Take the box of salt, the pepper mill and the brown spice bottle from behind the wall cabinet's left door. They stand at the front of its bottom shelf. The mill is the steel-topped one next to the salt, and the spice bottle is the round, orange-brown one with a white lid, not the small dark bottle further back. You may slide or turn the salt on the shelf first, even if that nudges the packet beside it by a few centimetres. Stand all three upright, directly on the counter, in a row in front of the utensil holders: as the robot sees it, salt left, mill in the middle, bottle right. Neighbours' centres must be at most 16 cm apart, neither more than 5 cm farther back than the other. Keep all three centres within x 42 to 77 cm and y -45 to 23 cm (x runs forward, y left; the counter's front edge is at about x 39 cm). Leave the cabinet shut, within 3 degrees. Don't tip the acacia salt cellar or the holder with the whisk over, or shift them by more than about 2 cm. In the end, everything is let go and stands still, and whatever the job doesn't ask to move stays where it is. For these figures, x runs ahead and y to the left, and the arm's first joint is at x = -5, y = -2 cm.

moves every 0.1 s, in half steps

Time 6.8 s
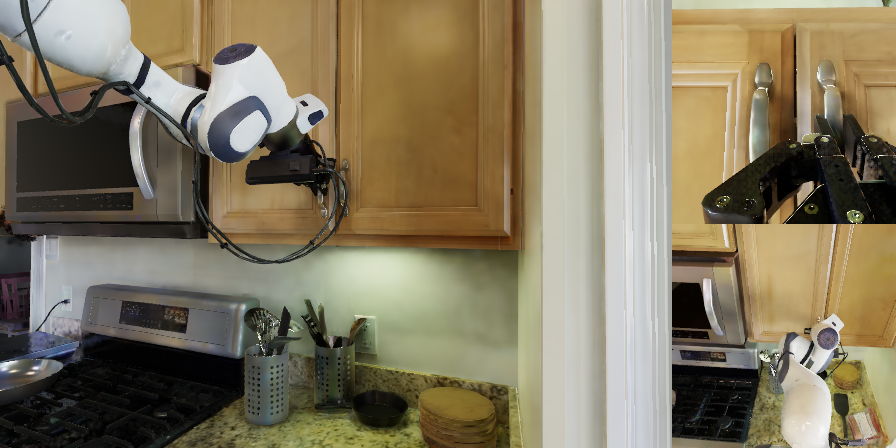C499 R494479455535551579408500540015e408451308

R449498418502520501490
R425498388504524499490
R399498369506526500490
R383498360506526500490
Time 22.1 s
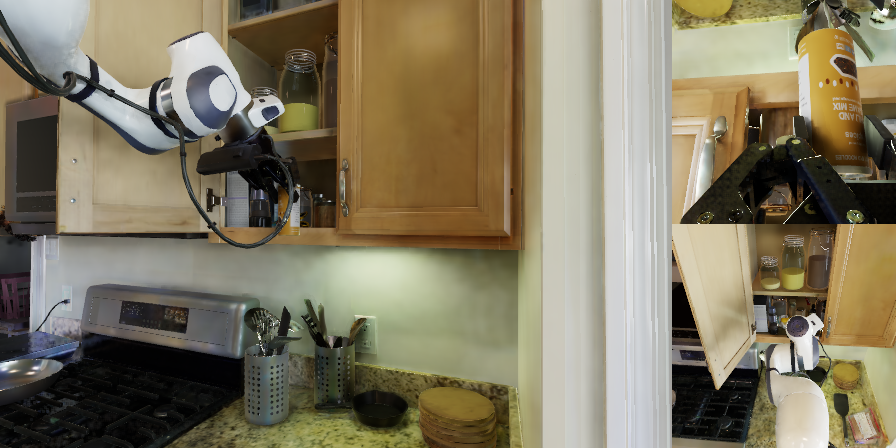C499 R476488449538568562414501551046e405449302

R546690464501506502490
R554684472502506501490
R560678480502508499490
R564674488502508499490
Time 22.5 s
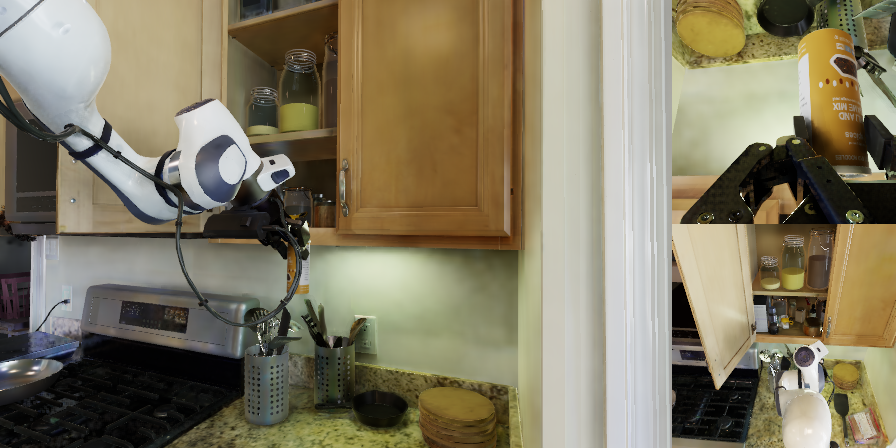C499 R482518443539570560416500554046e407450306

R567674493502508499490
R570674498502508499490
R573676501503506497490
R576676504503506497490
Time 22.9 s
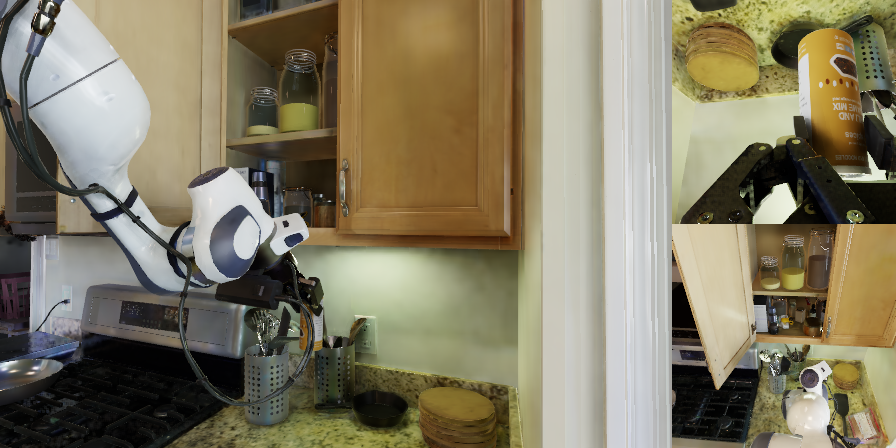C499 R490546440540570558418500557046e413454318

R579678507503506497490
R581680510504508499490
R578676511504508499490
R578670517504508499490
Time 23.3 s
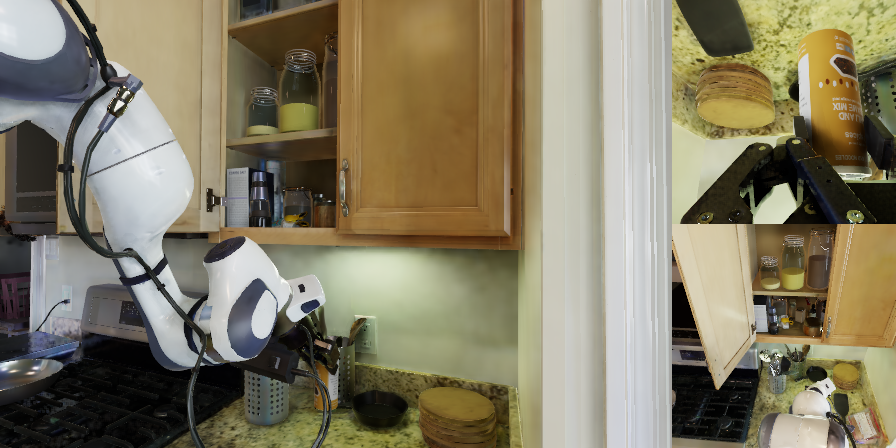C499 R498573436542572556419501559046e421464334

R570648523505506497490
R561630527507506498490
R550616530507504496490
R539608529507504496490
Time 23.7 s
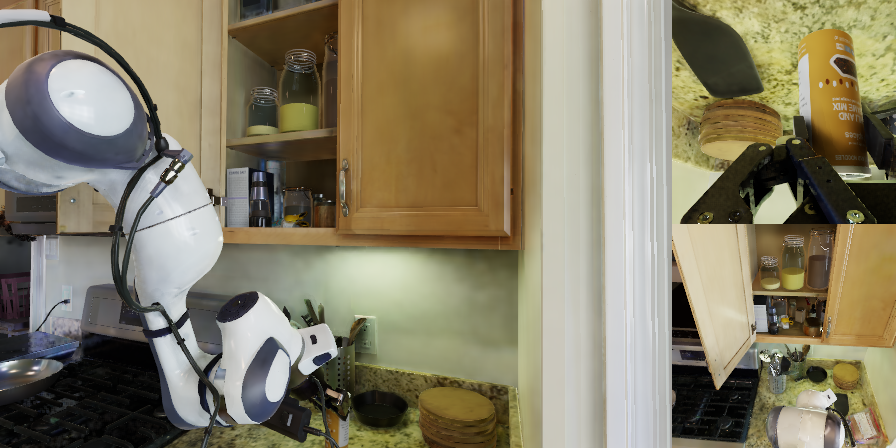C499 R503594436542572555420501560046e428476345

R534588527507504496490
R530570526507502496490
R529550523507502496490
R529536521507502498490
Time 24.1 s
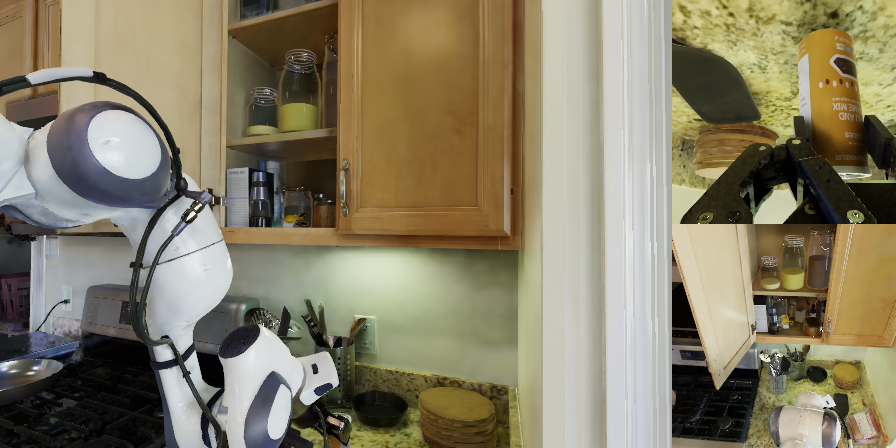C499 R503605437542572556420501560046e431485351

R530530519507504498490
R528526517507504498490
R526518516507504498490
R525512516505504497490
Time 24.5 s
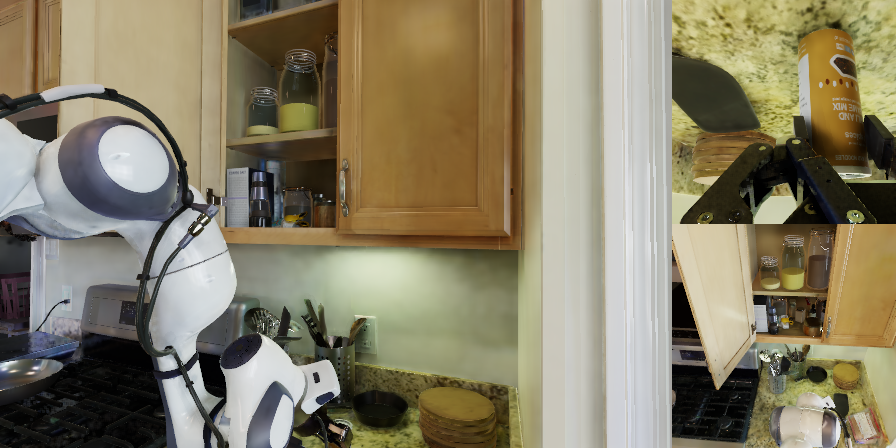C499 R504608438542571556420500560046e432488353

R525508514505504497490
R523508513505504497490
R522508511505504497490
R522508511
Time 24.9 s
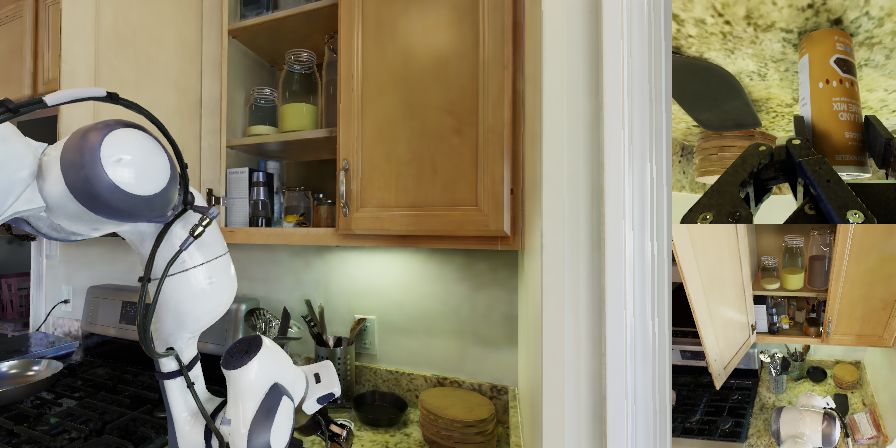C499 R505608438543571556421500561046e432488353

R518508510
R515508507
R508508502
R502506499
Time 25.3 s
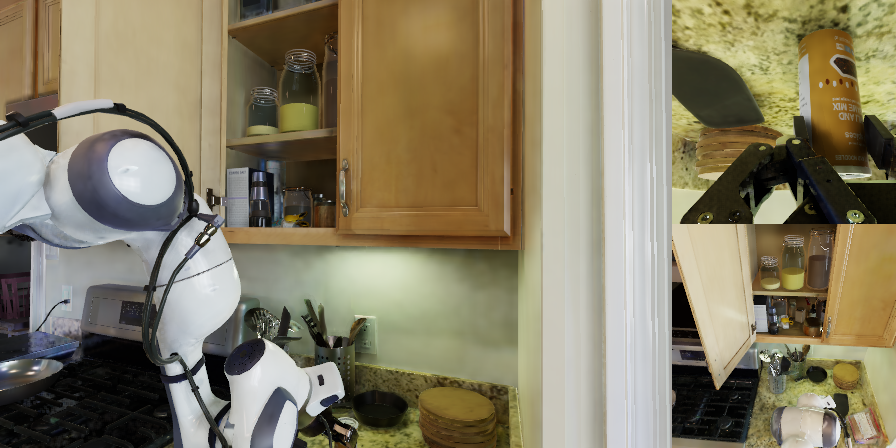C499 R507608440544569557421499562046e433490354

R499506496
R497506495
R497506495
R497506495498500501530
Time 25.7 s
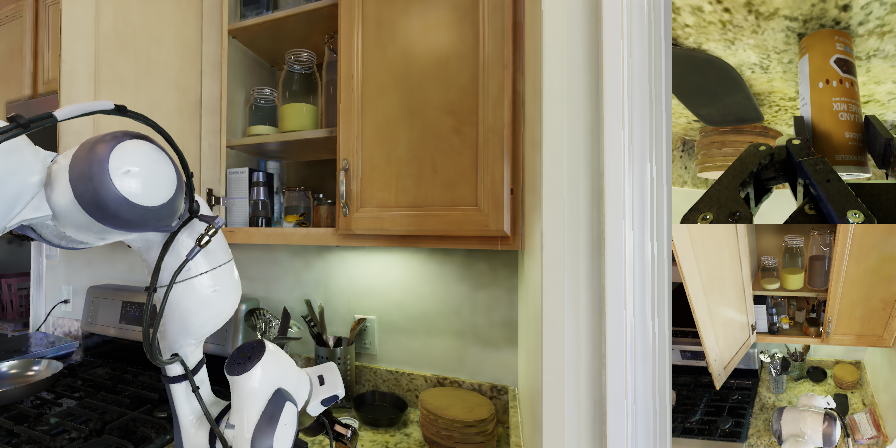C499 R507608440544569558421500561046e433491354

R497506495498500501530
R497506495498500501530
R499500498498500501523
R489472486498500501513
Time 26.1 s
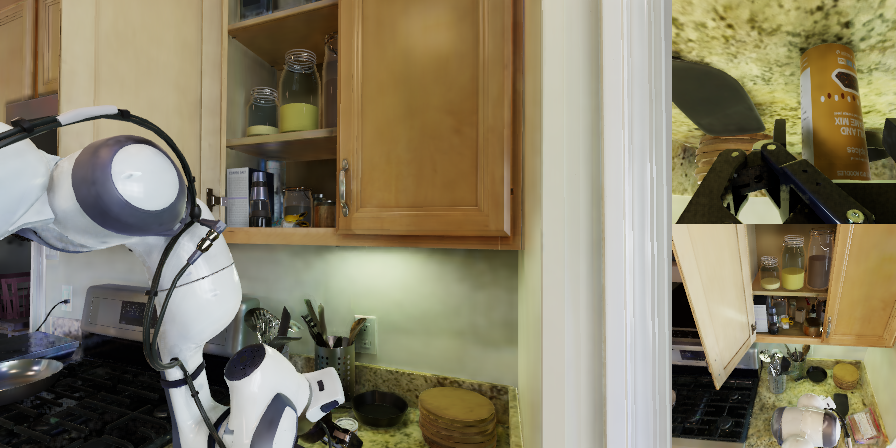C499 R507611439544570557421500561074e433491354

R478450475
R461420457494500505500
R445398440492500506500
R434368449491498508500
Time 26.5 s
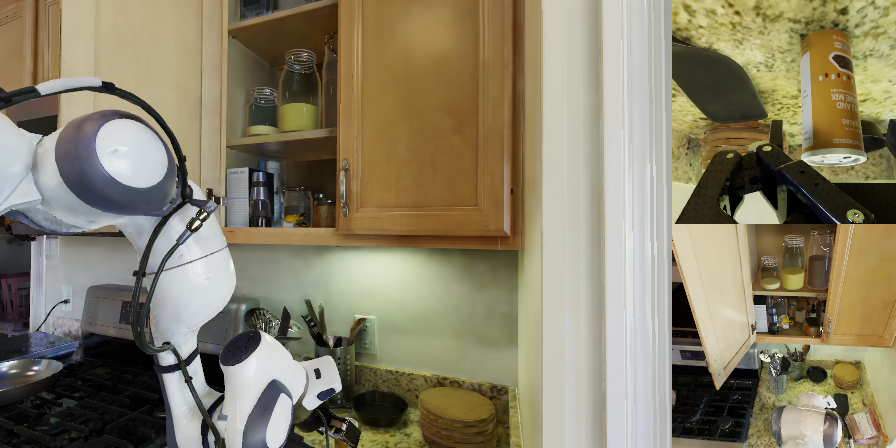C499 R505603436544570556421500561076e431484350

R424350460491496508500
R420328482492492506500
R416314496494490505500
R417308504495490503500
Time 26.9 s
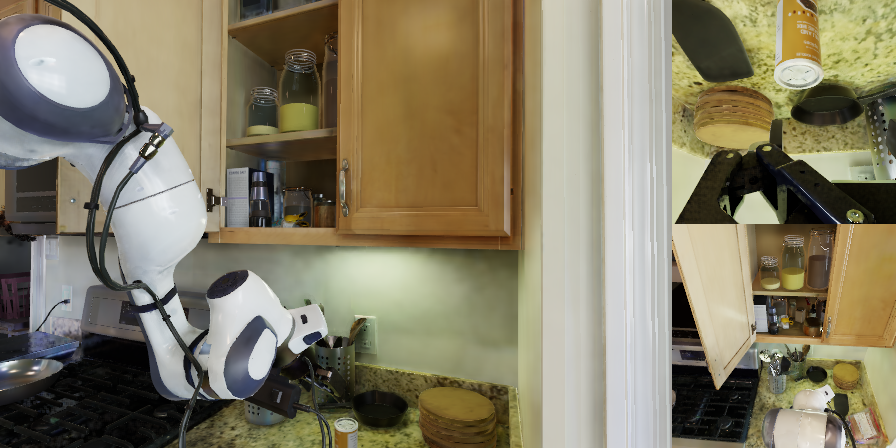C499 R497580438541572556419500559076e423468338

R419306507497490503500
R420310507497490503500
R425314507497490503500
R427318514498486501500
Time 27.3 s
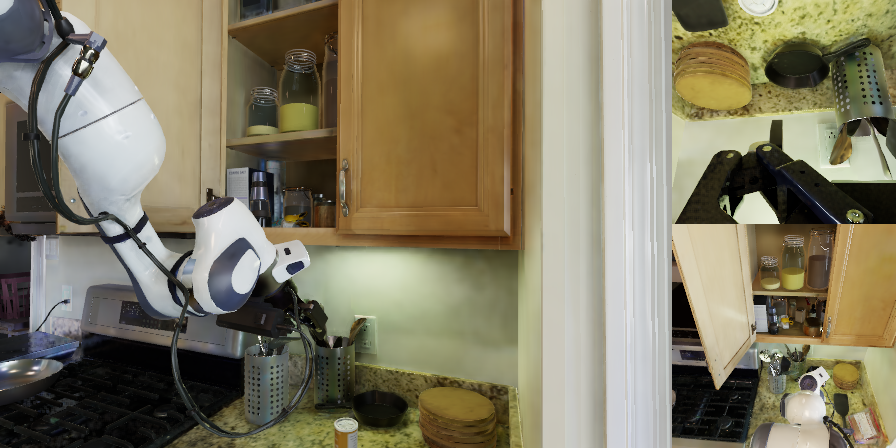C499 R487552443537572558416500554076e414456322

R429320522499480502500
R429322533501474502495
R431326542502468501495
R431330548502460501500
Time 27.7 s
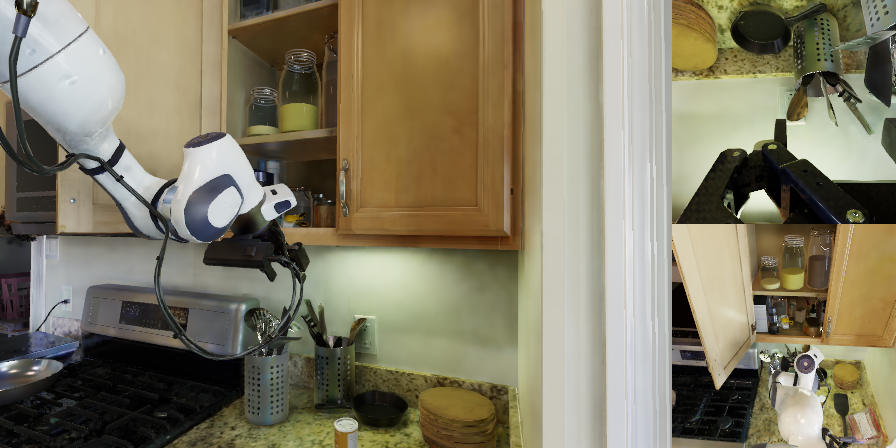C499 R476525450529572564409499541071e408451311

R433336555504456499500
R436340560504452499500
R434344566506450500500
R436346568506448500500
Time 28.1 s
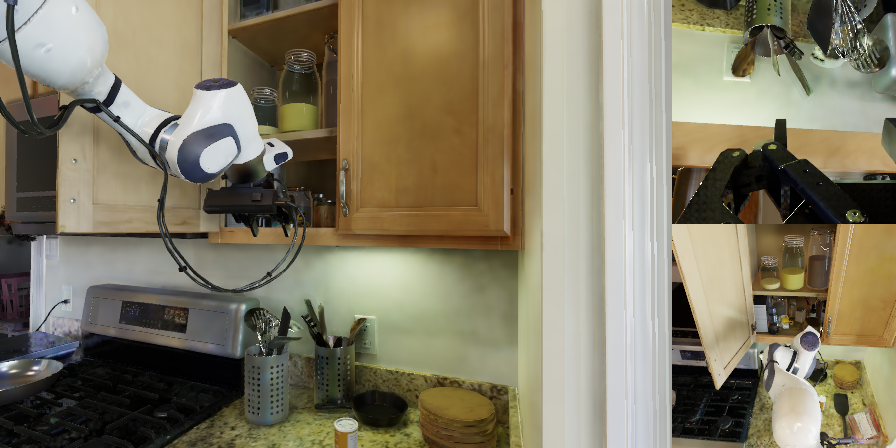C499 R465501458512570571402499517071e406451309

R436346573506448500500
R445360571506452500500
R456378570504458499500
R474416557502470499500
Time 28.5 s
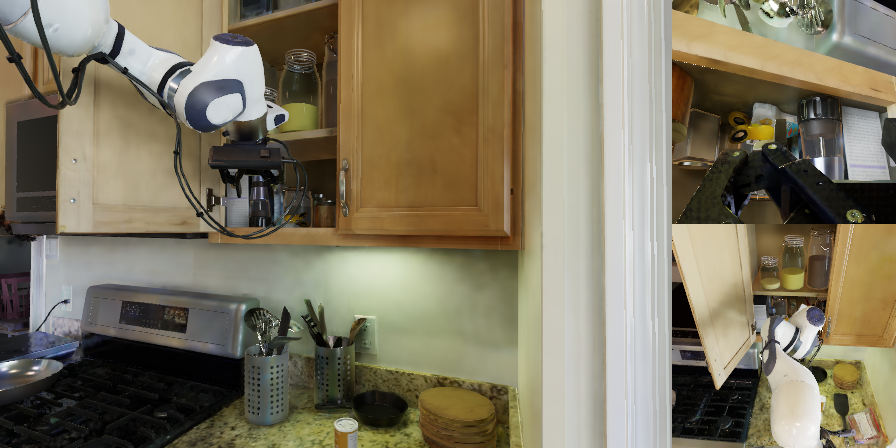C499 R455479466494567574400500492071e407452312

R491446545502482499500
R505474531500492500500
R511490520
R512496510
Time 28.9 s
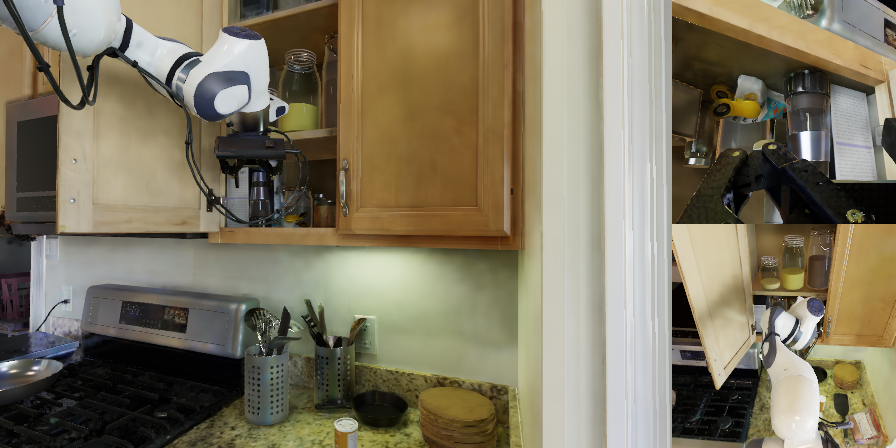C499 R453475471490567574401501486071e408453317

R511496505
R512496502
R510496501
R506498500
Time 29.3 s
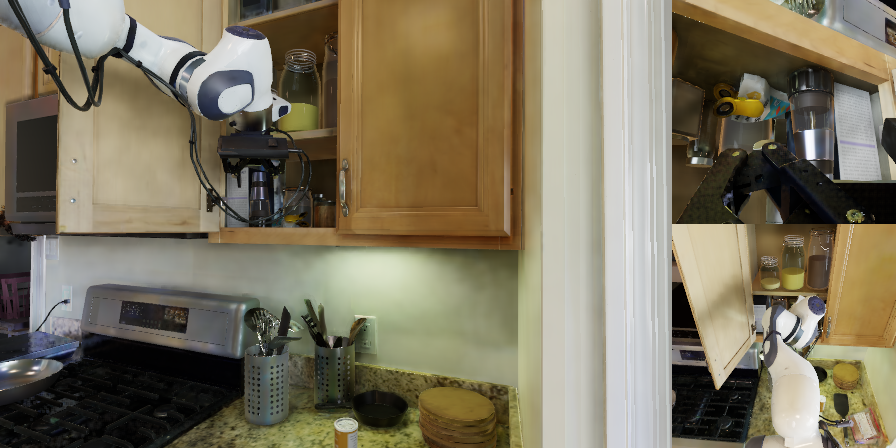C499 R454474471490567573401501486071e409453318

hold
hold
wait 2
R497504524
R494510548
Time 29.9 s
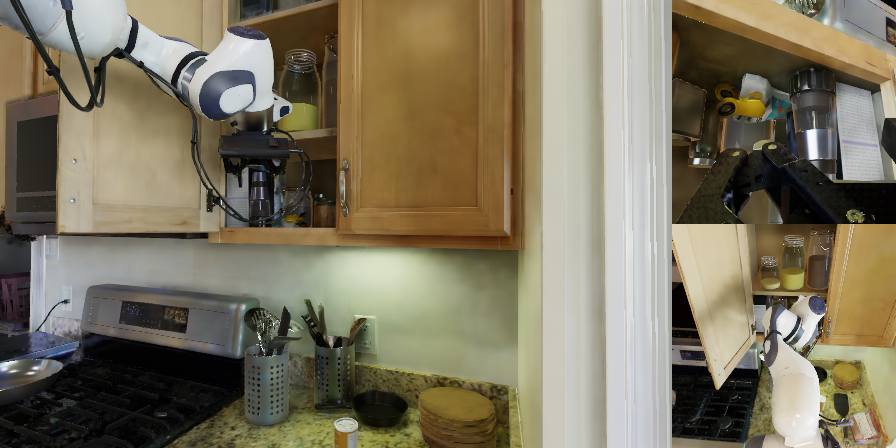C499 R454475472490567573401500486071e410454319

R490516581
R489520605
R492518604
R495516593
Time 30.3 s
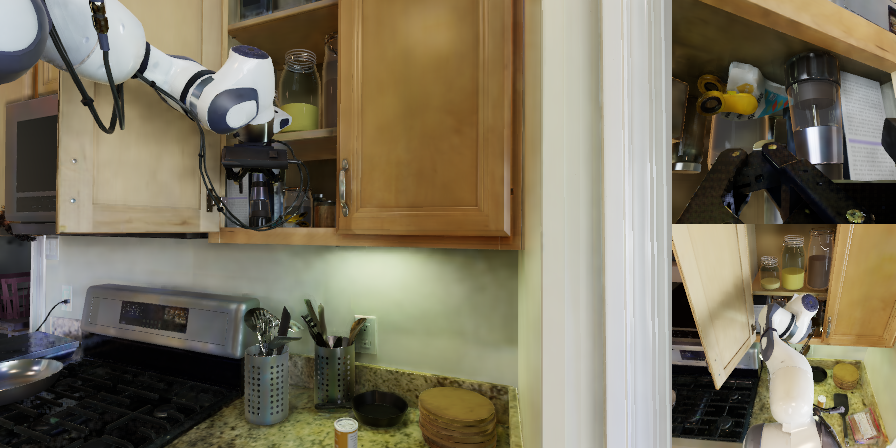C499 R452478484488567573401498486071e412459329

R499510579
R500506569
R500502563
R499502560
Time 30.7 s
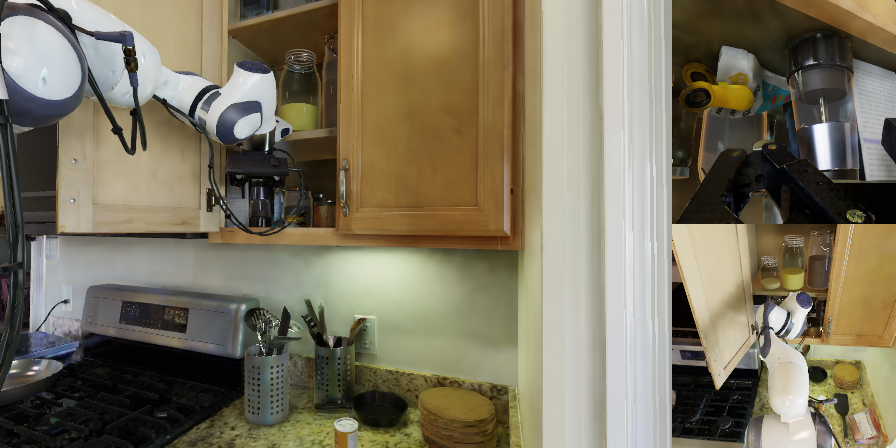C499 R451480493488567573401498485071e414465338

R501500544
R504498528
R506496516499502496460
R504496507499502496460
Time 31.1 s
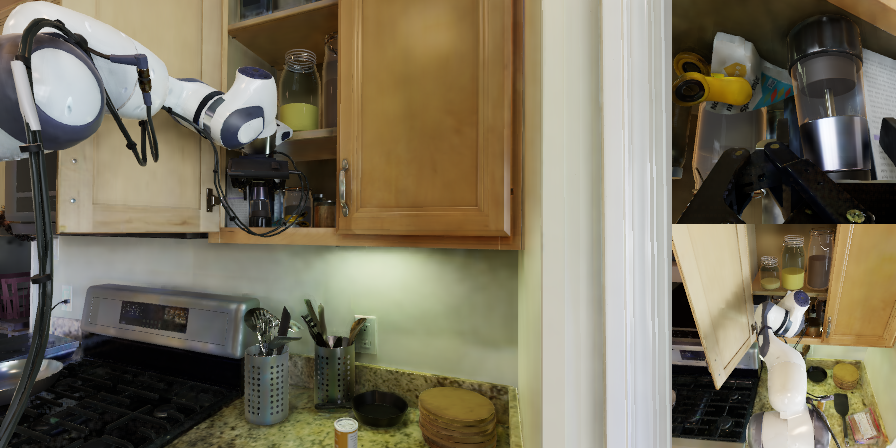C499 R451480498488567574401498485063e415469343

R505496504499502496460
R504498501499502496460
R502500501499502496460
R502500501501502498460
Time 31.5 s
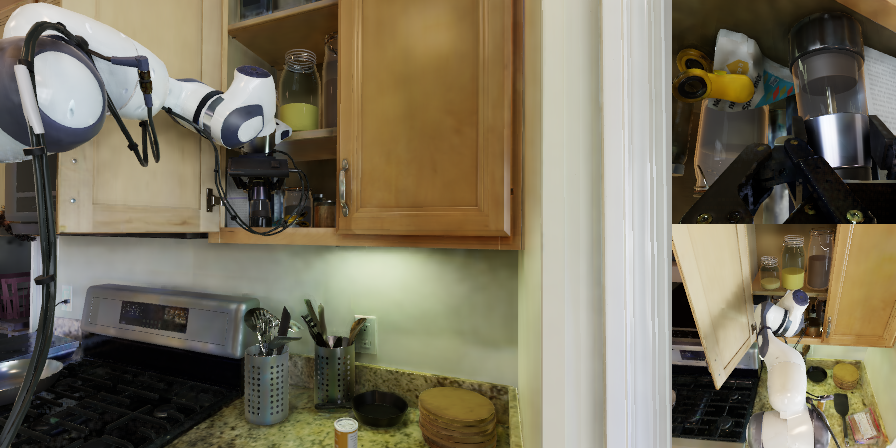C499 R451480498489567573401499486047e415469343

R502500501501502498460
hold
hold
hold
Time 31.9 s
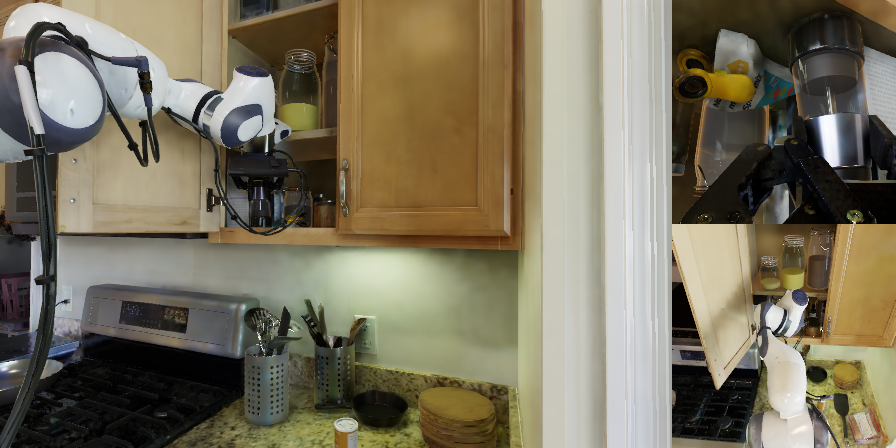C499 R451480498490567573401500486047e415469343

hold
R503490497
R502480492
R503470490
R502460486
R500462487
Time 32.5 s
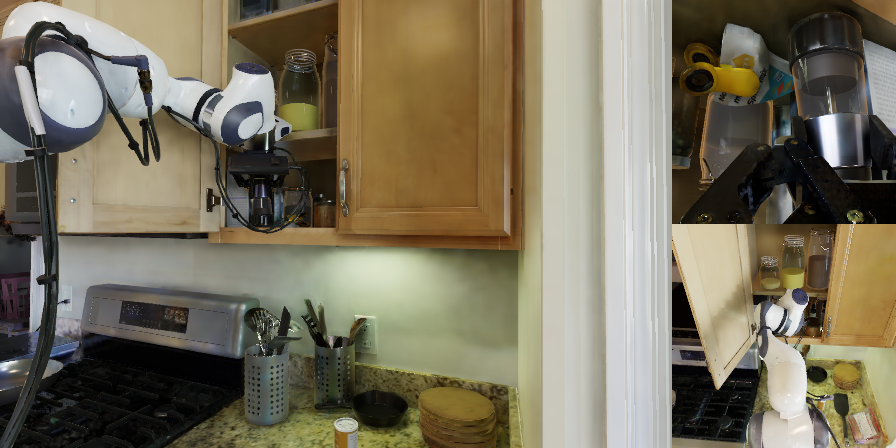C499 R452478498491567574401501487047e415469343

R498472487
R495482488
R495486488
R495488488
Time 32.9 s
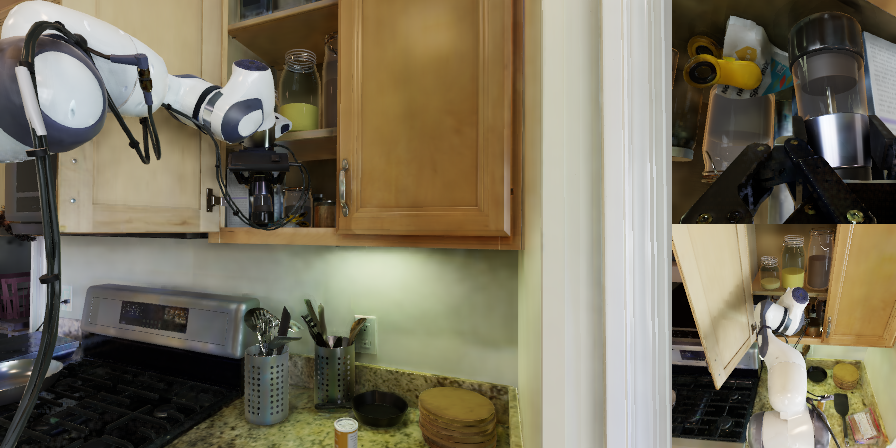C499 R452476498491566574401501488047e416469343

R495488488
R495488488
R497490491
R495494494
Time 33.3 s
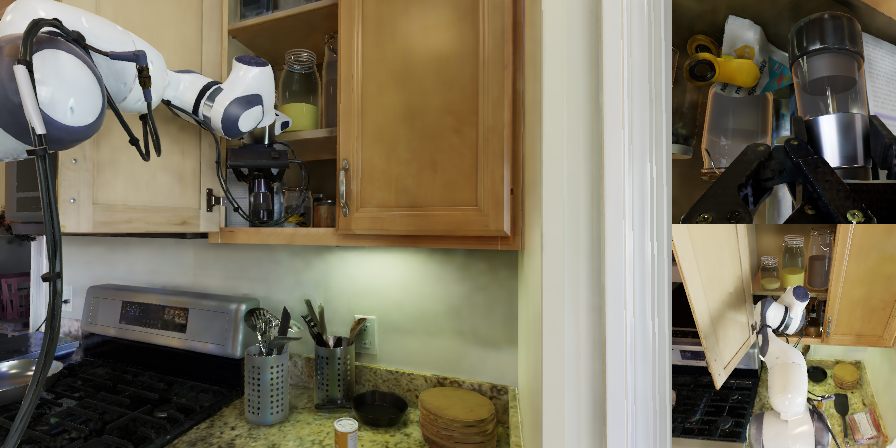C499 R452475496491567574401500487047e416469342

R497498497
hold
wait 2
R504502480500504500490
R508500461500508500490
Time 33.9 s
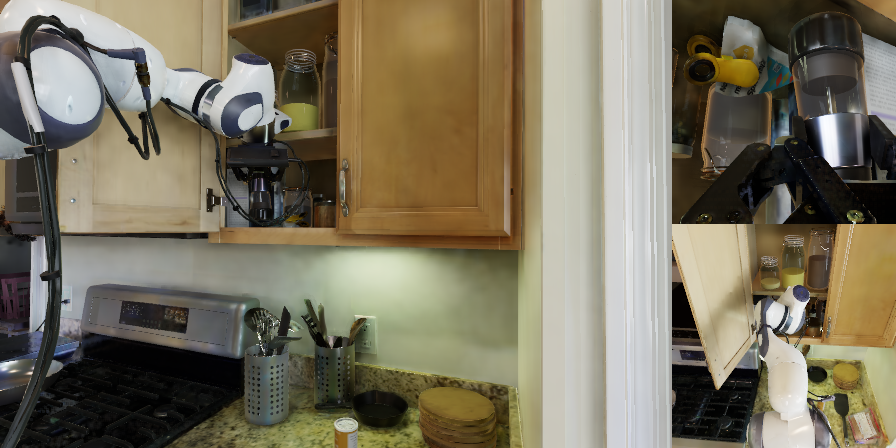C499 R452474496491567573401500487047e415467341

R516496419500518500490
R521492383502526501490
R520494349501532498490
R518498328500534500490
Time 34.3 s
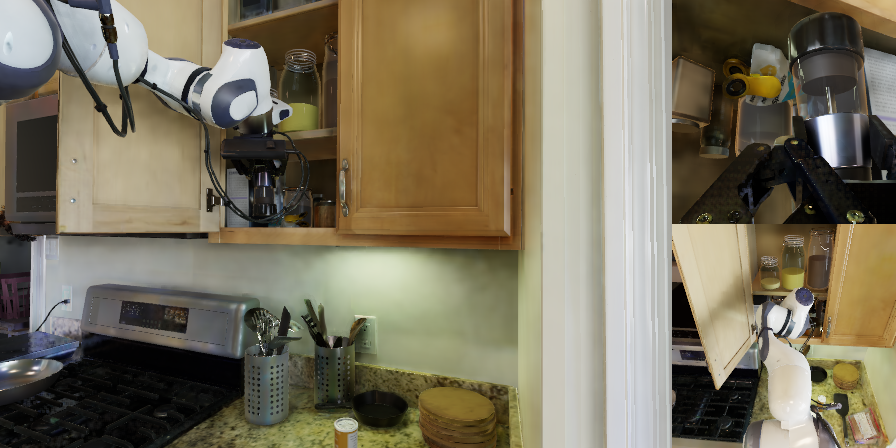C499 R457472483499567574400500500047e411459328

R514516321500536500490
R516532321500536500490
R517588355501536498490
R517636388501534498490
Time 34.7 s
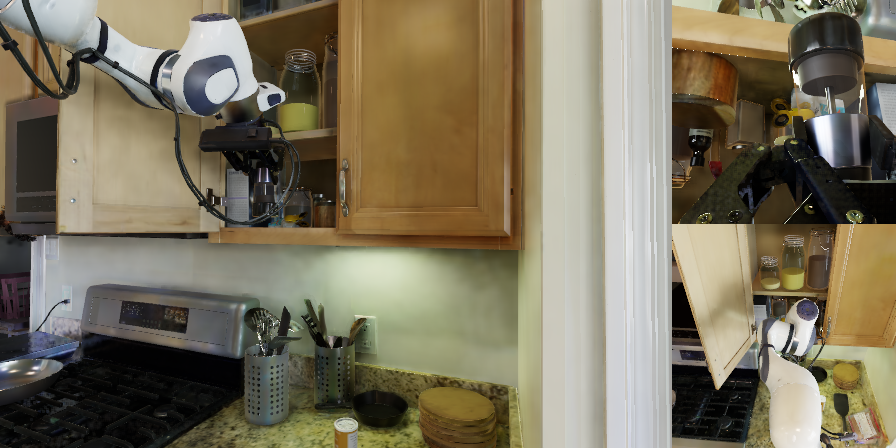C499 R462475461513568572402499518047e406451308

R518676426501530498490
R518694453501528498490
R520694468501524498490
R524686476503524497490
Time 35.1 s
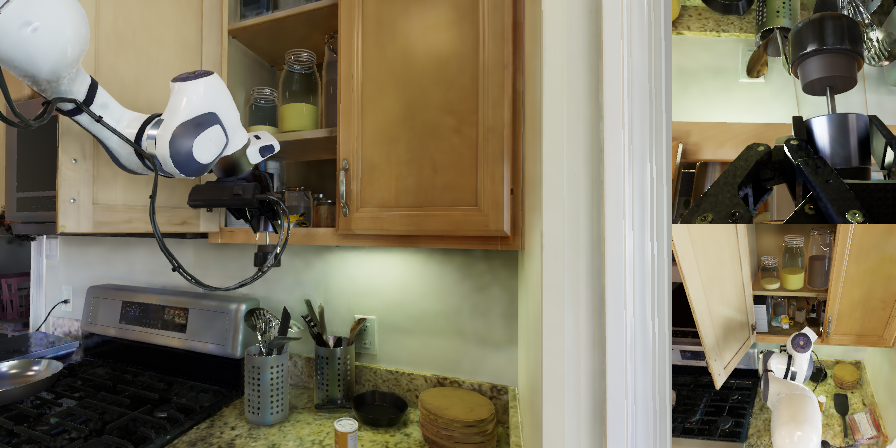C499 R465505453523570568406499533047e404450305

R530680484503520497490
R533678489503518497490
R535678496503514497490
R537678501503512497490
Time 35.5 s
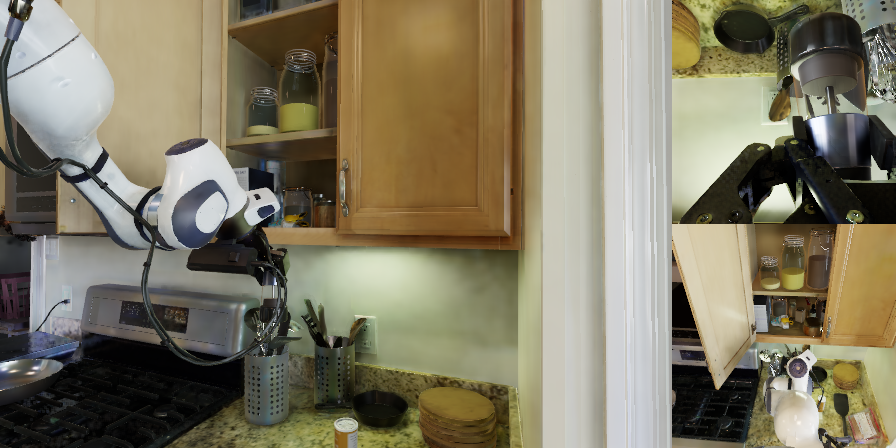C499 R469533450529571565409499542047e407452313

R538678505503508497490
R541678508503506497490
R540678512505506497490
R542678513506504495490
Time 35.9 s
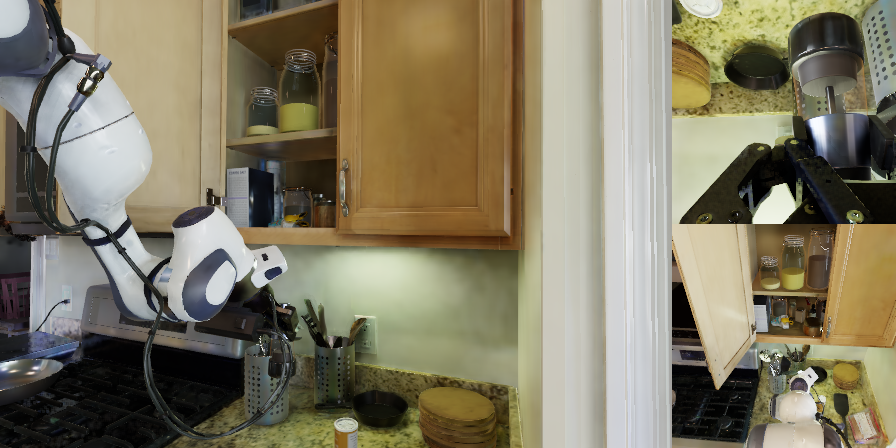C499 R475561449532571562411500546047e413459328

R538670513506504495490
R537662517505504497490
R531636522505502497490
R528616525507502498490
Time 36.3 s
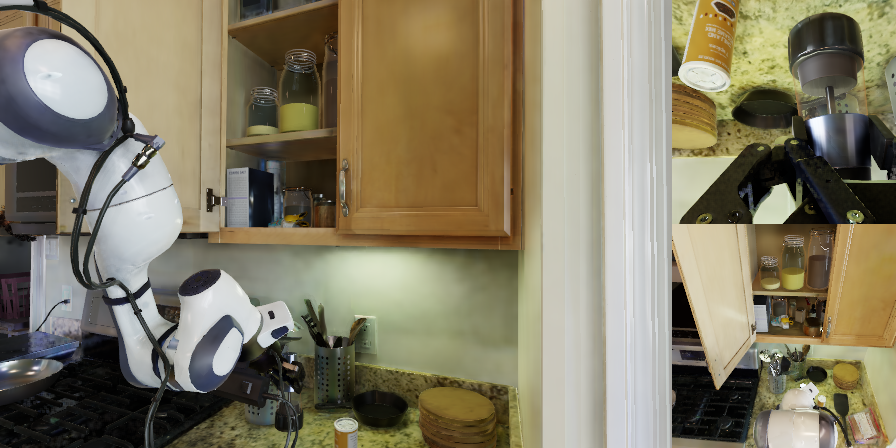C499 R479586448534572560412500548047e420470342

R520602525507500496490
R513596525509500497490
R510576522509500497490
R508560521507500496490
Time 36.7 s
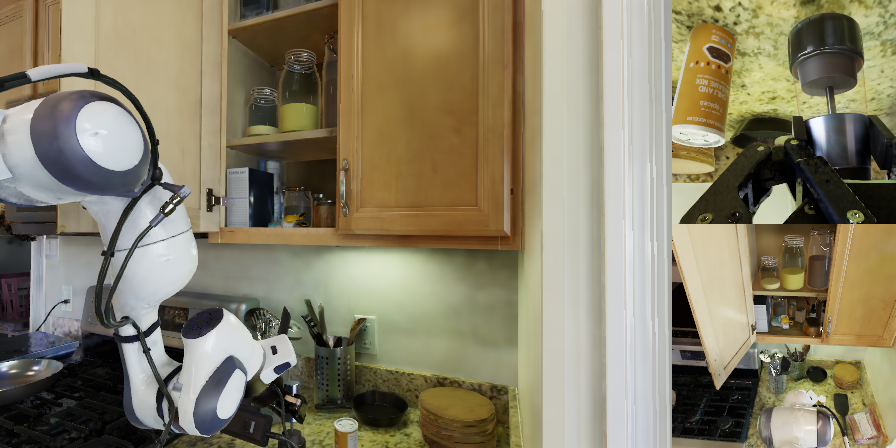C499 R480601448534572560413500548047e424480351

R511540520507500496490
R509526517507500496490
R507520517507500496490
R508520515507500498490
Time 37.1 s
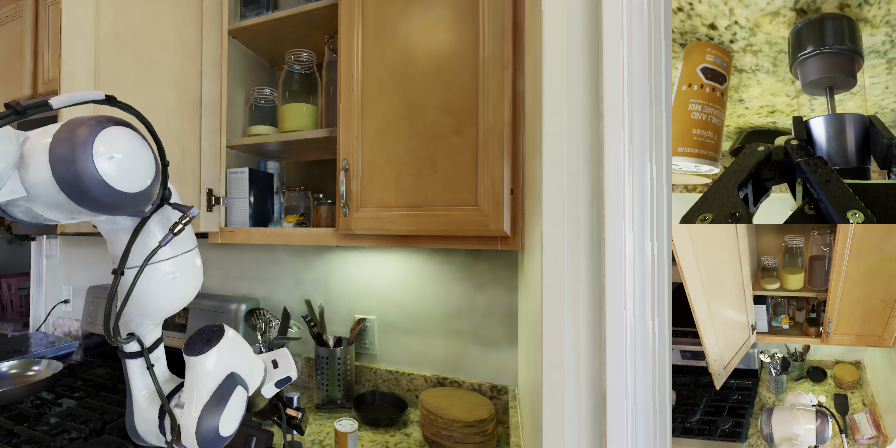C499 R480607449534572561412501548047e425485354

R507512512507500498490
R507506511507500498490
R504506507505500497490
R503506505
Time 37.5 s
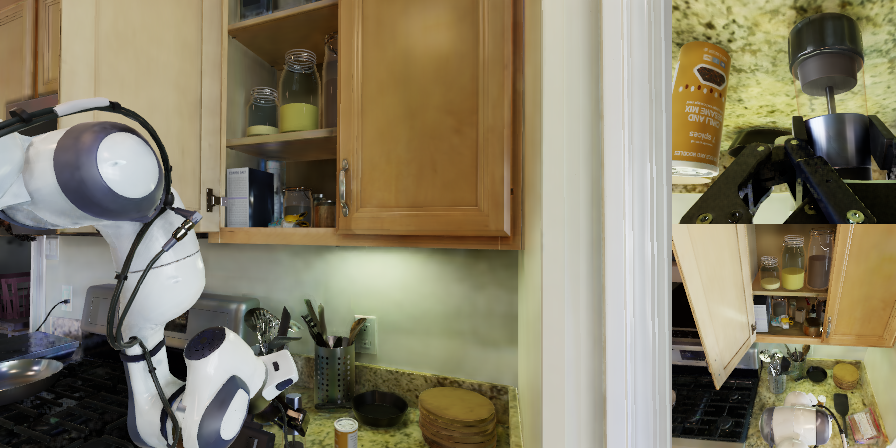C499 R480607450534571561412500548047e426486355

R503506505
R503506505
R503506505
R503506503
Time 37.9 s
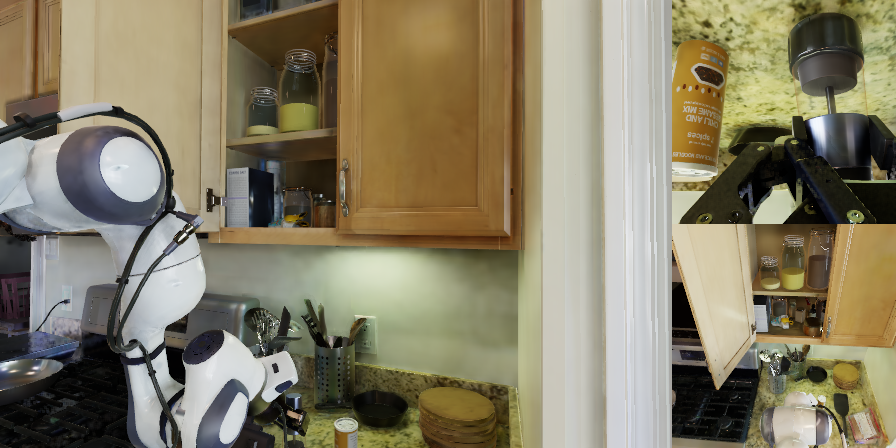C499 R481607451535570563413500549047e426487355

R502506501
R501506498
R501506498
R499506498
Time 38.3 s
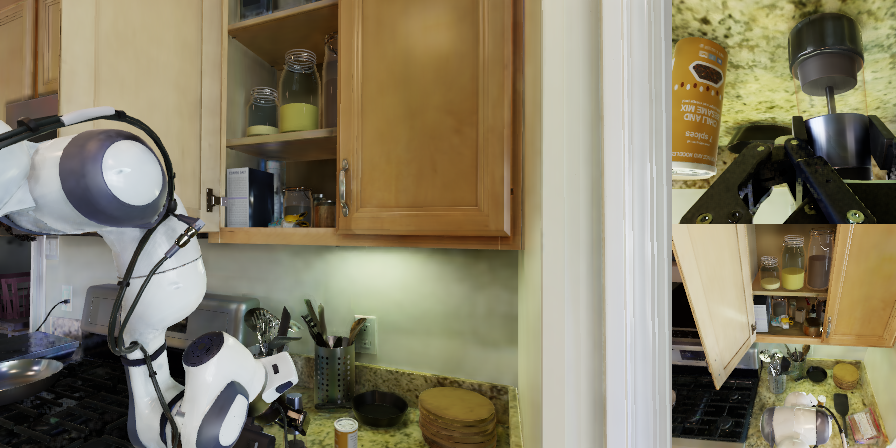C499 R481608451535569563412500548047e426488356

R499506496
R499506496
R499506496
R499506496
R499506496
R499504496499500502528
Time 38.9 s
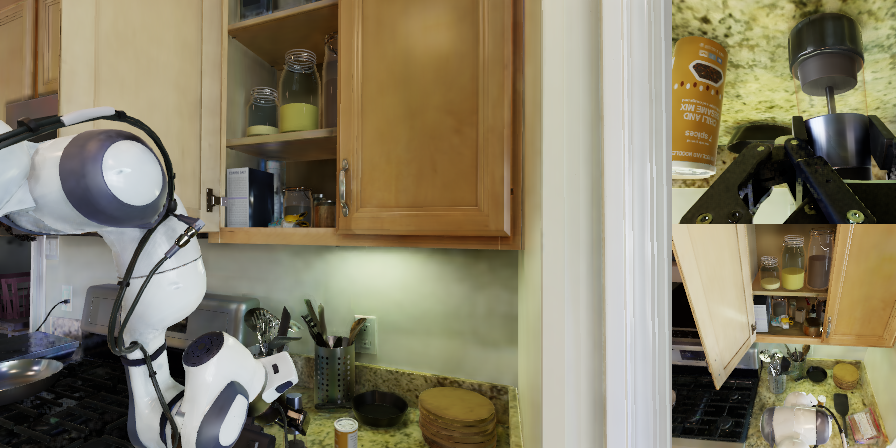C499 R481608451535569563412500548047e426488356

R499504496499500502528
R499504496499500502528
R499500498500500500521
R489476486498500501512
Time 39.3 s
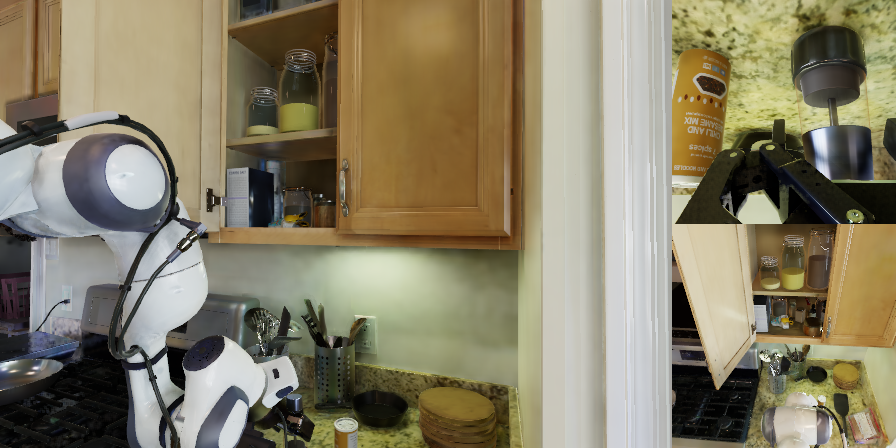C499 R481610450535570562413500548074e427488355

R481450473
R468420455495500503500
R454396436493498504500
R444366442490496505500
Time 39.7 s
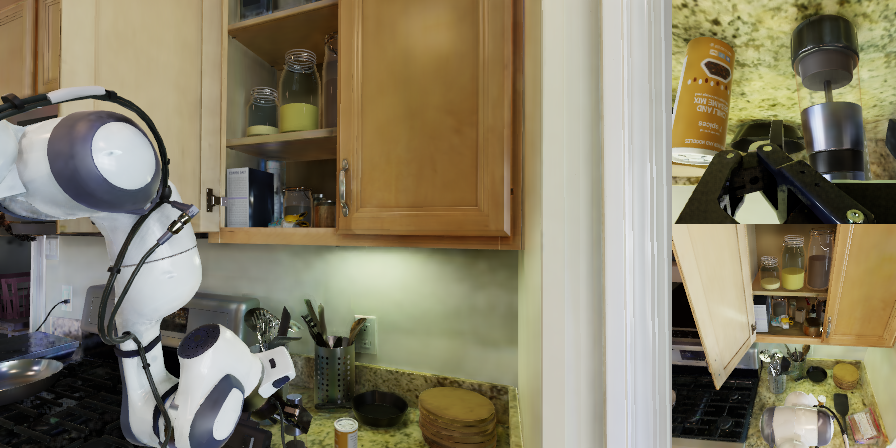C499 R479603447534570562412500548075e425481351

R439346452490496505500
R435322474493494504500
R434308491494492505500
R435302499495492503500
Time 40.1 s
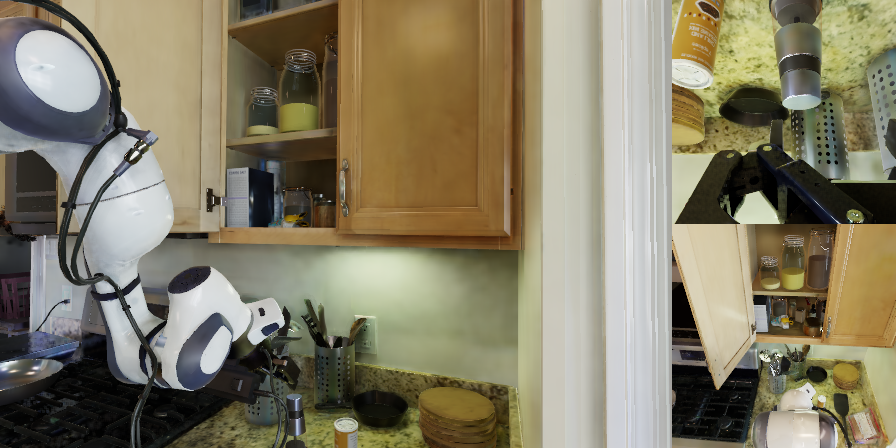C499 R472579448531572562410500544075e417466338

R439300501497492503500
R440304505498492501500
R441308507499490502500
R446312519501488502512
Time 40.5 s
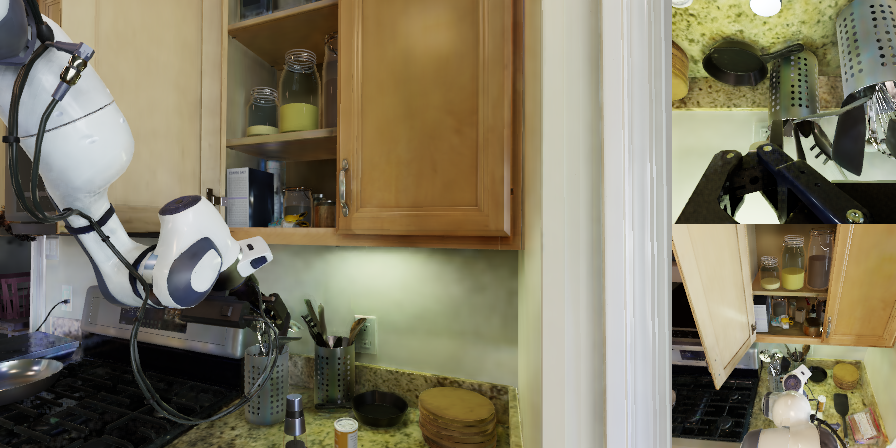C499 R464550452528572564408501539076e409455322

R449314531504484501512
R453318544508480500509
R454322557510478501500
R454328570515472500500
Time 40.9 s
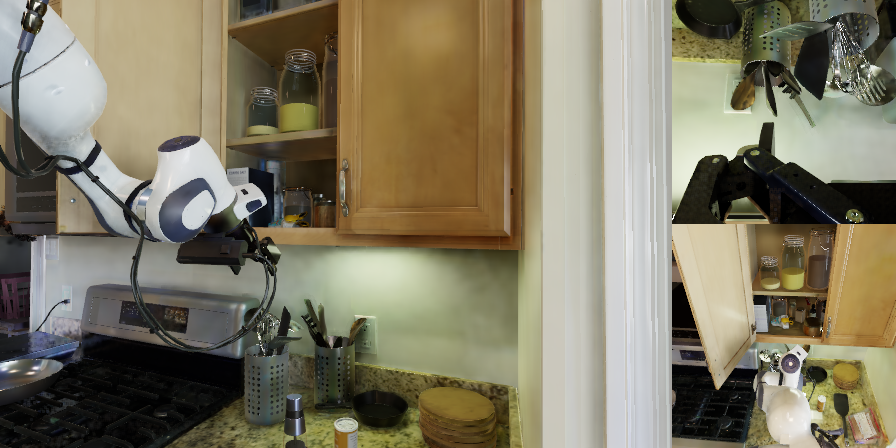C499 R457523460521569570404500529087e405452313

R456330579516470501500
R458332585519466499500
R460330590521466498500
R462332597523464499500
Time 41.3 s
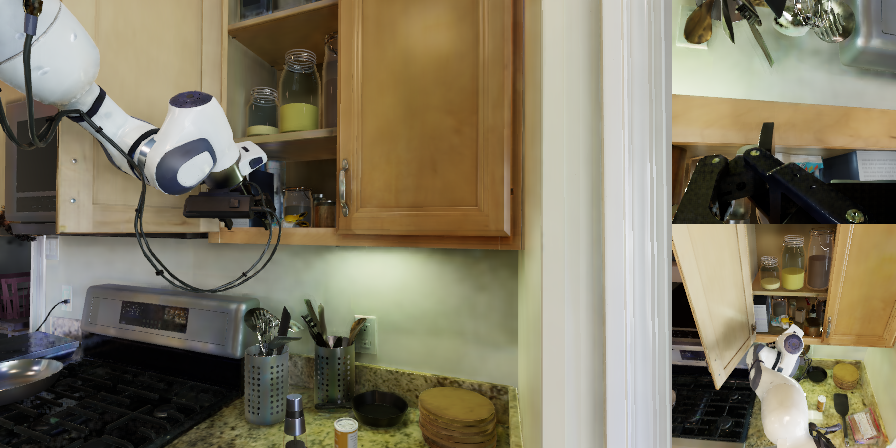C499 R450497471509561579401499512087e404452314

R465336602523464499500
R473356596520468498500
R482374588517474499500
R492412567513482500500
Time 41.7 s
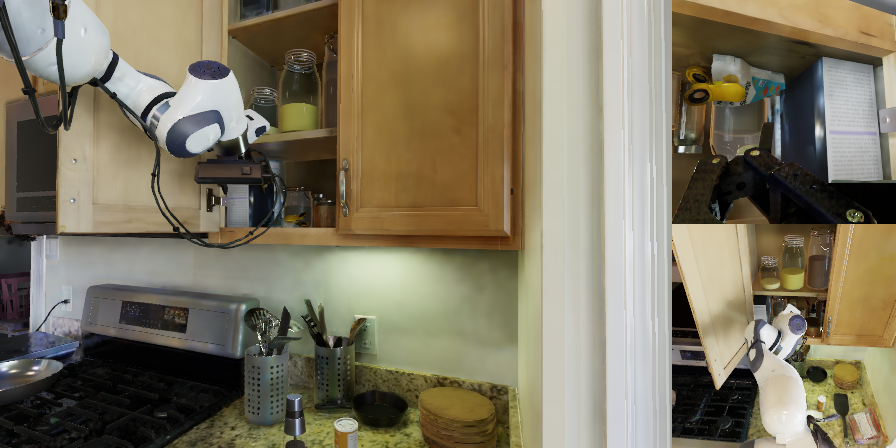C499 R445476483497553585400500496087e406454319

R498442549508488500500
R501468532504494501500
R502482520
R503486511
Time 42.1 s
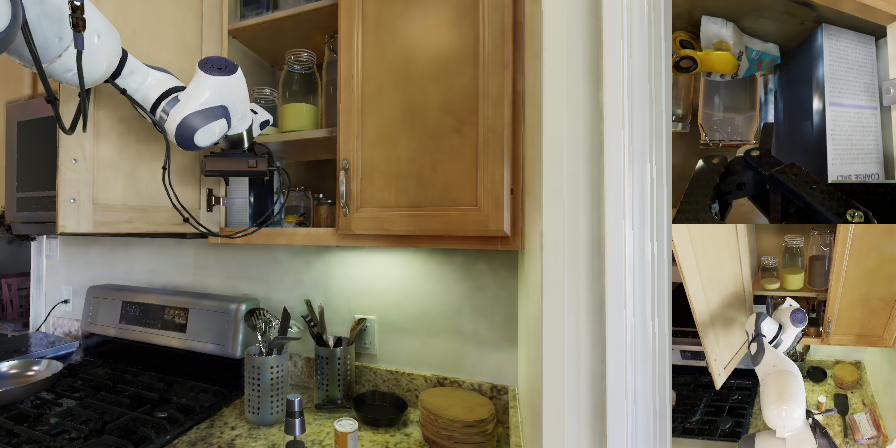C499 R444472487494551586400501492087e407456324

R502488507
R501490504
R501490502
R502492501
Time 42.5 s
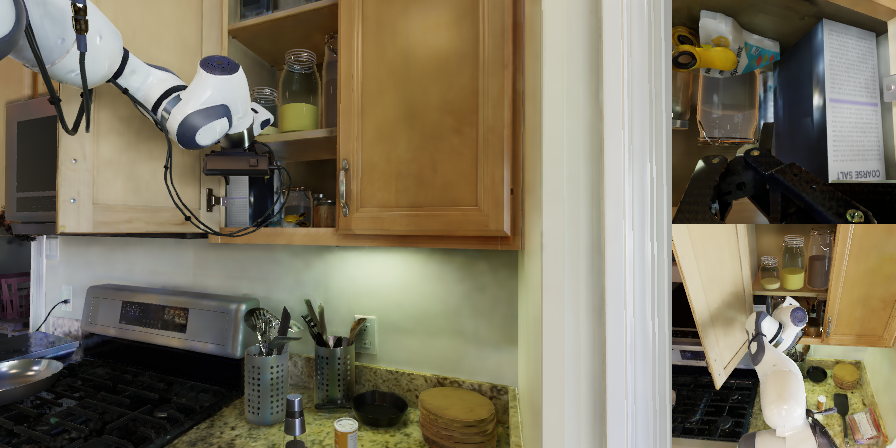C499 R444471488493550586400501492087e407456324

R502496501
hold
hold
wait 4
R499492518502500501500
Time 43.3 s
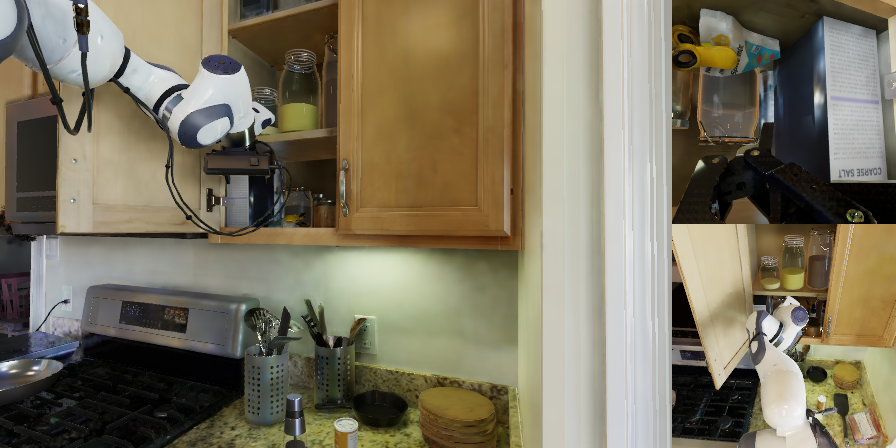C499 R445471488493550586400500492087e408456325

R499486537
R498480556504500501500
R499480565504500499500
R499482565504502499500
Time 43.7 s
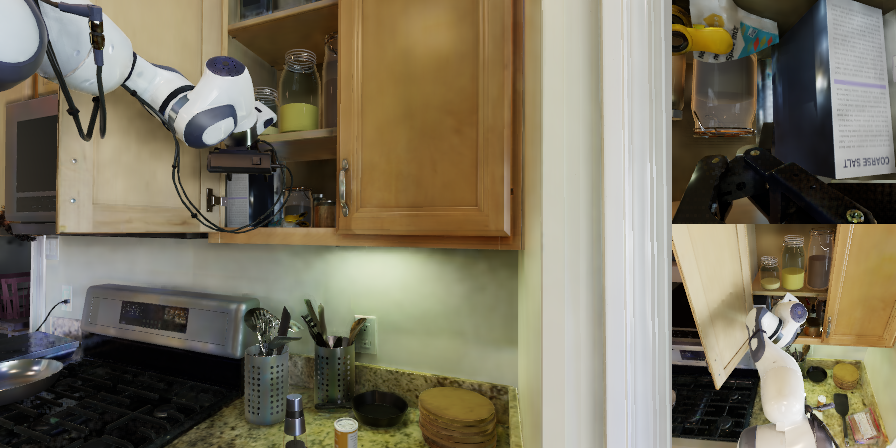C499 R445468494492548587400499491087e409459330

R500488548
R499490544
R499492537
R499492531
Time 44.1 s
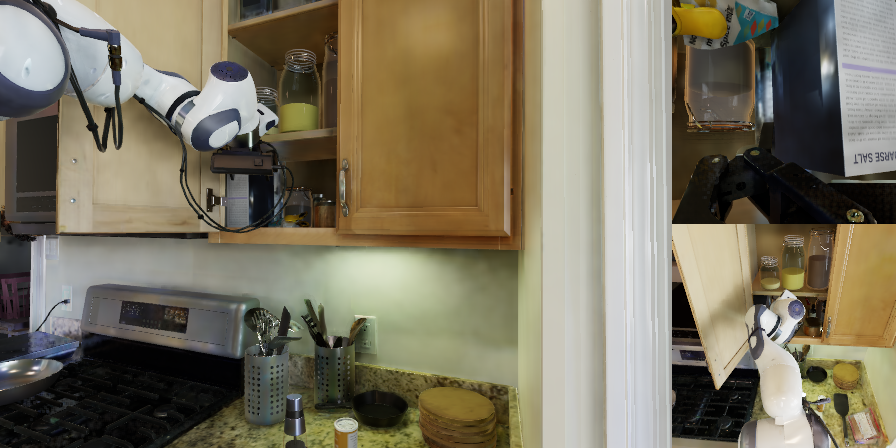C499 R444467500492547588400498492087e410462335

R498494527
R499496525
R499498523
R499500523
